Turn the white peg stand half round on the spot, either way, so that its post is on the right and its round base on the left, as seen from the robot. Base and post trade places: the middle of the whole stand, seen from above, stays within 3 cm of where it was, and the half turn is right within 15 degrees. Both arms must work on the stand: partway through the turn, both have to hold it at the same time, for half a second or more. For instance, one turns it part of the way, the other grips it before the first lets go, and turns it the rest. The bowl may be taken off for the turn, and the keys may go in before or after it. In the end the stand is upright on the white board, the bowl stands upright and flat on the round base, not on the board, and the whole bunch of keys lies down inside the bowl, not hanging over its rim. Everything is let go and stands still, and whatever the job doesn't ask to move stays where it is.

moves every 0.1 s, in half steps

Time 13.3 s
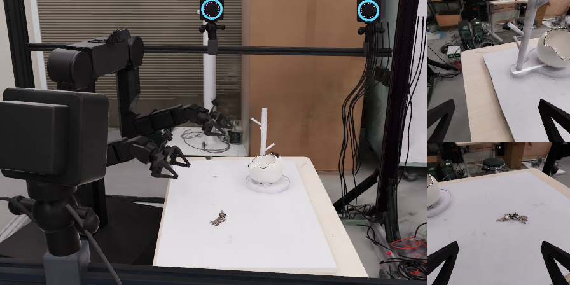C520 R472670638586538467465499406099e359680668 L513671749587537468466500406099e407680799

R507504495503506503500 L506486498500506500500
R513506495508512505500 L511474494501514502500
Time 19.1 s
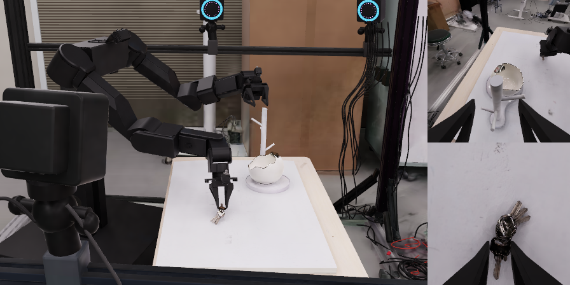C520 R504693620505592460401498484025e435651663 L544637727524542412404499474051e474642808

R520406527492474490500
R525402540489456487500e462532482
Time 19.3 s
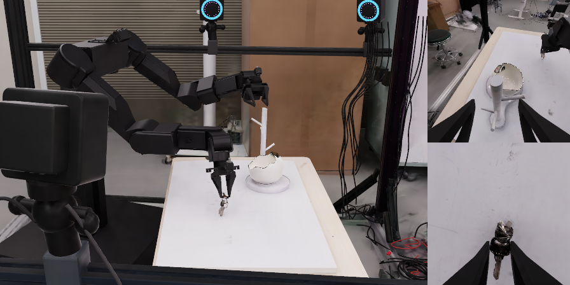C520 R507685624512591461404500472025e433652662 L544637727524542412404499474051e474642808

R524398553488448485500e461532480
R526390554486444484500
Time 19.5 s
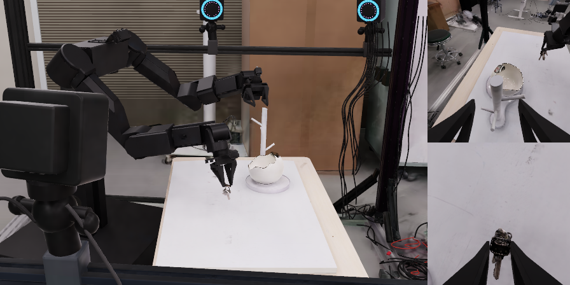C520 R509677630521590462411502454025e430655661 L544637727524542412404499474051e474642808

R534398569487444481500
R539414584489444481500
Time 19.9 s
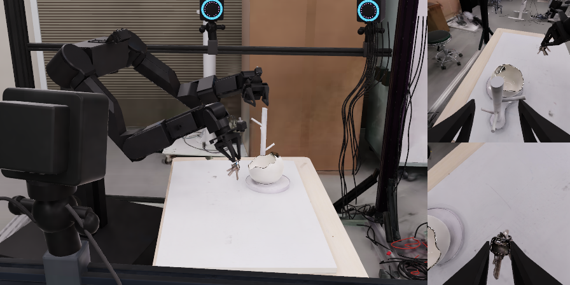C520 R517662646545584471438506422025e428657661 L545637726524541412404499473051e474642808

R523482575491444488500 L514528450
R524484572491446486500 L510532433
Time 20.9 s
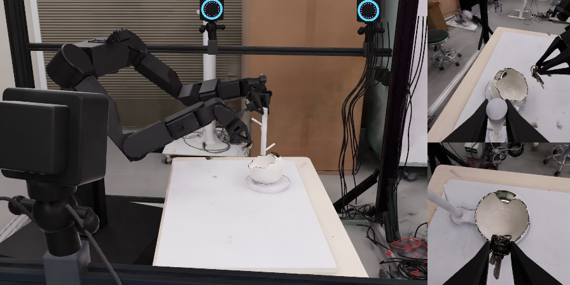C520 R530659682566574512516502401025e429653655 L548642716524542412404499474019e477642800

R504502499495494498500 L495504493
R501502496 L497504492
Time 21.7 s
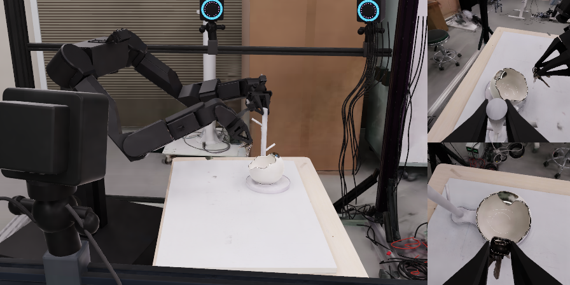C520 R531659682566574512518500402025e429652653 L548642715524542412404499474019e477642799

hold
hold
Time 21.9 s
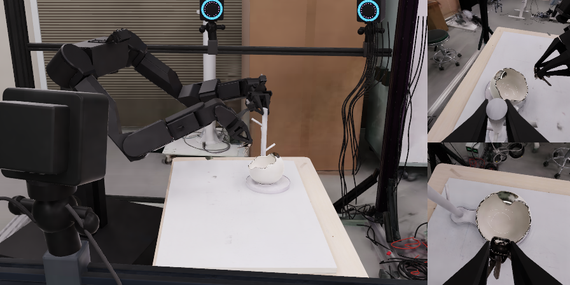C520 R531659682566574512518500402025e429652653 L548642715524542412404499474019e477642799

hold
hold
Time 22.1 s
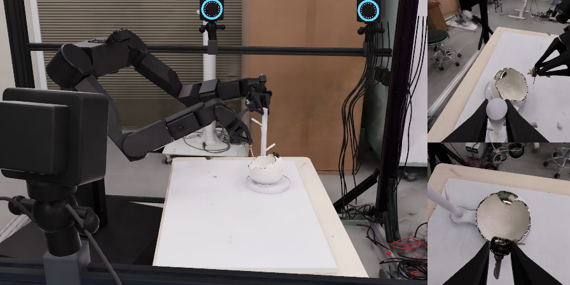C520 R531659682566574512518500402025e429652653 L548642715524542412404499474019e477642799

R513510502493492498500
R527522503487486494500
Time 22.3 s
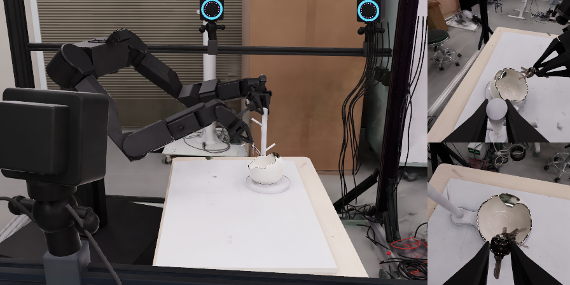C520 R532660683568572513522497403025e429651653 L547642715524542412404499474019e477642799

R547546500476476492500
R561564499468468488500
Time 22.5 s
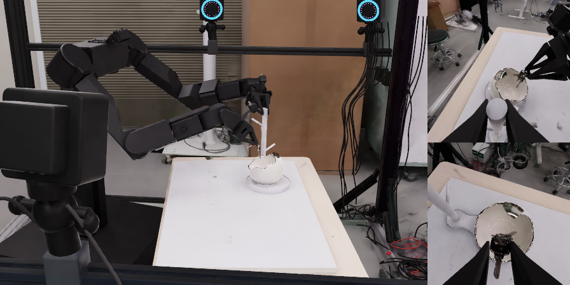C520 R538663685571569515532486406025e432648651 L547642715524542412404499474019e477642799

R553576493473476495500
R538580488481486501500
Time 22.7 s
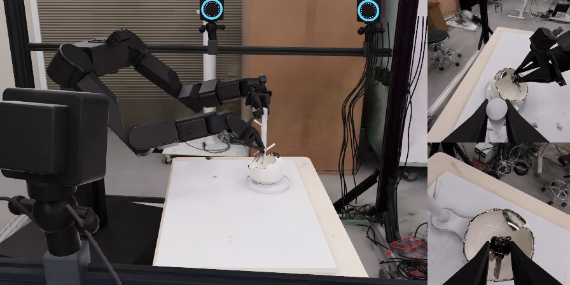C520 R543669684572567515539477411025e435644651 L547642715524542412404499474019e477642799

R522578496491494503500
R511578500496500506500
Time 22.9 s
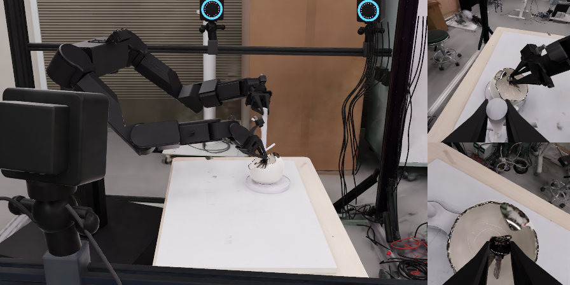C520 R545677682572568513540475412025e436643651 L547642715524542412404499474019e477642799

R514556516
R517540524
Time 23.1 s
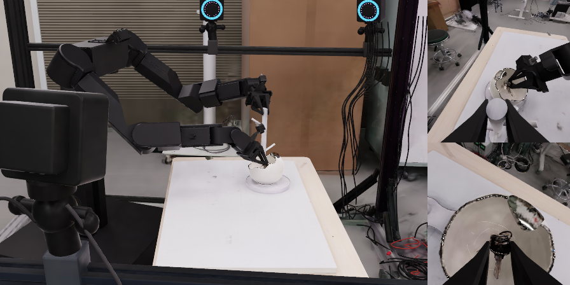C520 R546682683571569513541475412025e437643653 L547642715524542412404499474019e477642799

R520522520
R523510517
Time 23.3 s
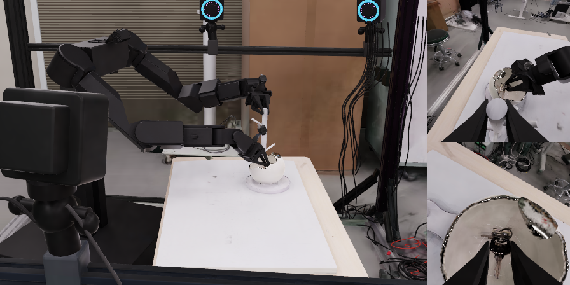C520 R548684685572568514541475412025e440641655 L547642715524542412404499474019e477642799

R514506510499500503514
R503508508499500504509
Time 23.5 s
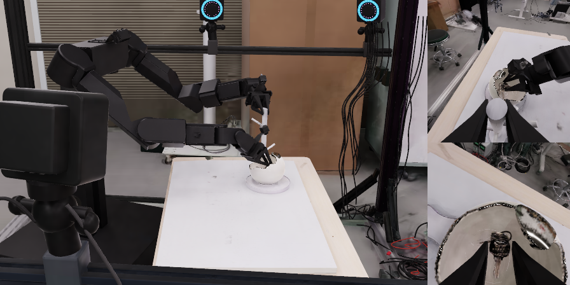C520 R549683685572569513540475412032e441640656 L547642715524542412404499474019e477642799

R499508509501500502505
R497506510
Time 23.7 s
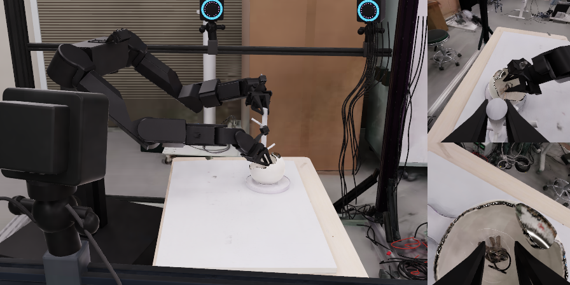C520 R549684684571569513540475412034e441639656 L547642715524542412404499474019e477642799

R497506510
R498504511
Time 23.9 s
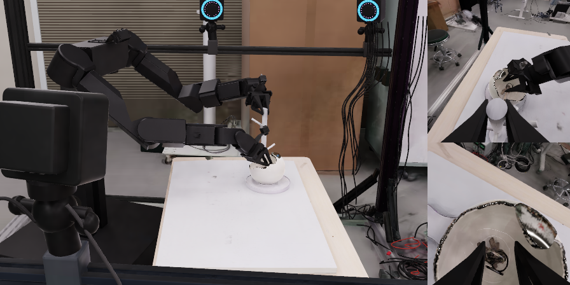C520 R549684685571569513540475412034e441640656 L547642715524542412404499474019e477642799

R493486509
R483472506
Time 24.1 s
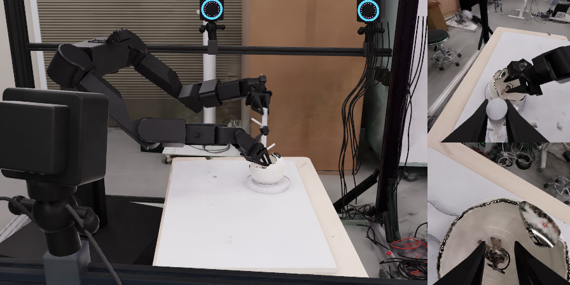C520 R548683686570571513541475412034e441640656 L547642715524542412404499474019e477642799

R477456500
R471452489e470516460
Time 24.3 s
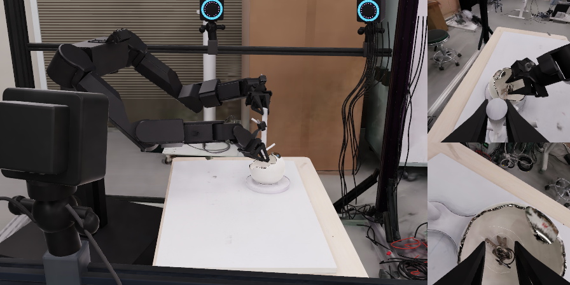C520 R546680687570571514542476412034e439642654 L547642715524542412404499474019e477642799

R481468483e478508468
R492484490
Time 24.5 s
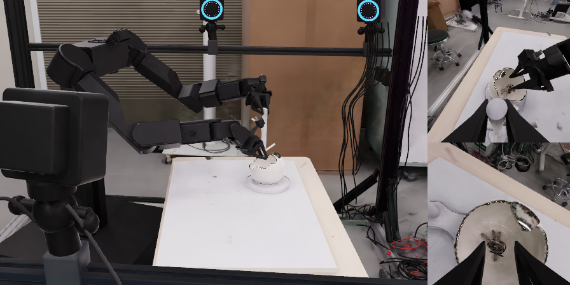C520 R545677684571570513541475412034e437642651 L547642715524542412404499474019e477642799

hold
R497502503
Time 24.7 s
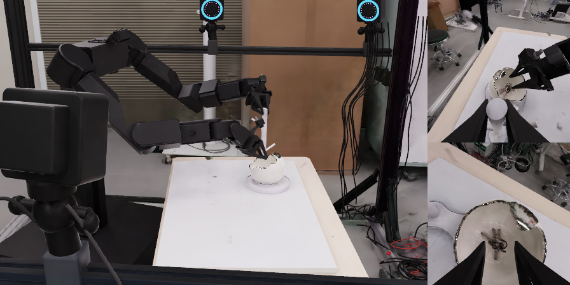C520 R545676684571569513541475412034e437642651 L547642715524542412404499474019e477642799

R497502503
R496502501
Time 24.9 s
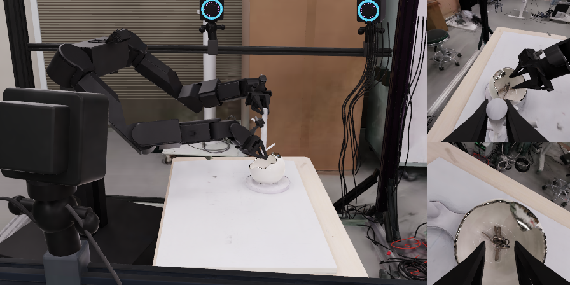C520 R545676684571569513541475412034e437642651 L547642715524542412404499474019e477642799

R496502501
hold
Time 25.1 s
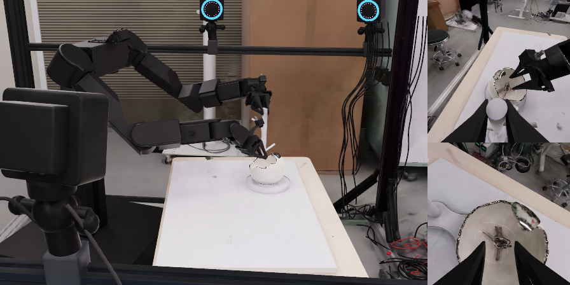C520 R544676685571569514541475412034e437642651 L547642715524542412404499474019e477642799

hold
hold
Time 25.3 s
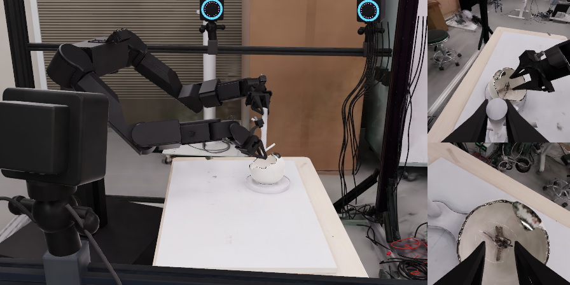C520 R544677685571569514541475412034e437642651 L547642715524542412404499474019e477642799

hold
hold
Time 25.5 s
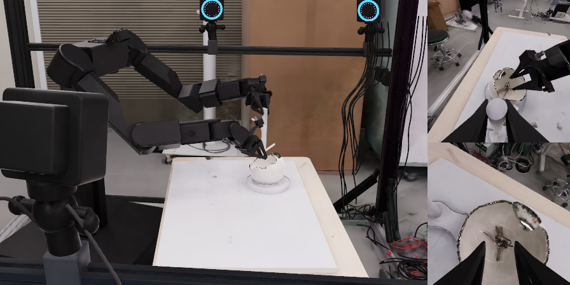C520 R544677685571569514541475412034e437642651 L547642715524542412404499474019e477642799

hold
hold
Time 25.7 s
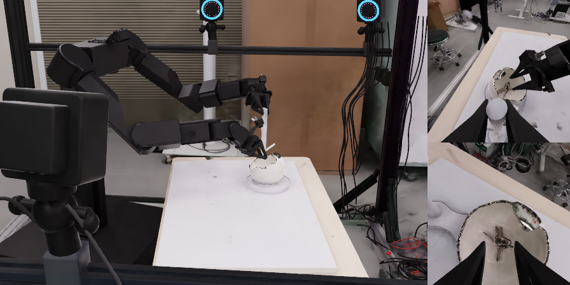C520 R544677685571569514541475412034e437642651 L547642715524542412404499474019e477642799

hold
hold
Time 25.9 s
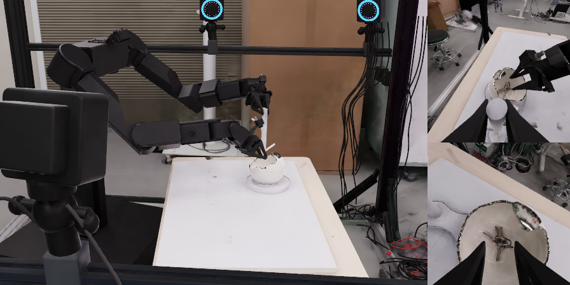C520 R544676685571569514541475412034e437642651 L547642715524542412404499474019e477642799

hold
hold
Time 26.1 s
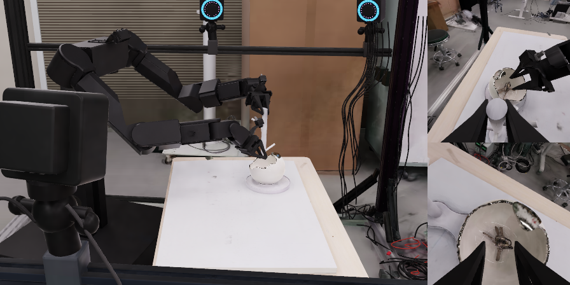C520 R544676685571569514541475412034e437642651 L547642715524542412404499474019e477642799

hold
hold
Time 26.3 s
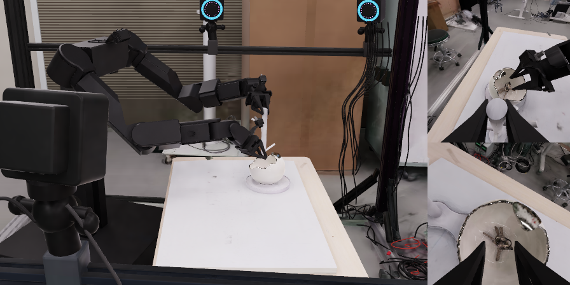C520 R544676685571569514541475412034e437642651 L547642715524542412404499474019e477642799

hold
hold
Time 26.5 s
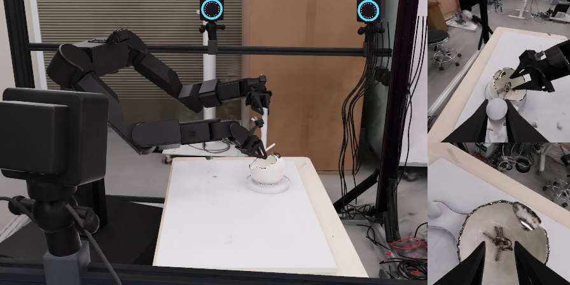C520 R544676685571569514541475412034e437642651 L547642715524542412404499474019e477642799

hold
hold
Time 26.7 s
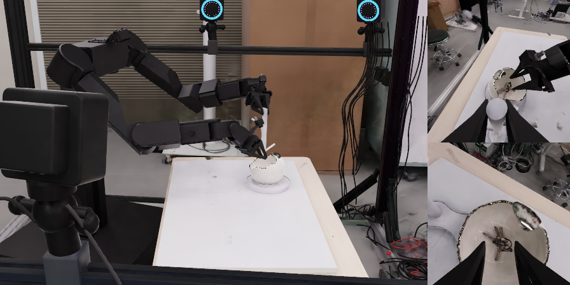C520 R544676685571569514541475412034e437642651 L547642715524542412404499474019e477642799

hold
hold
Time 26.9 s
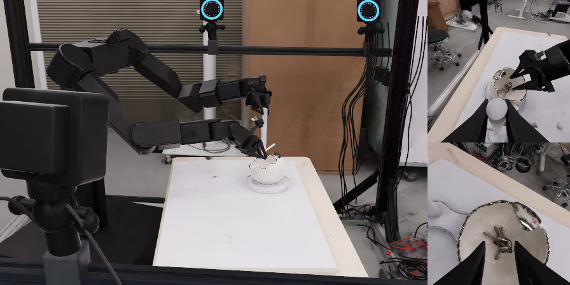C520 R544676685571569514541475412034e437642651 L547642715524542412404499474019e477642799

hold
hold
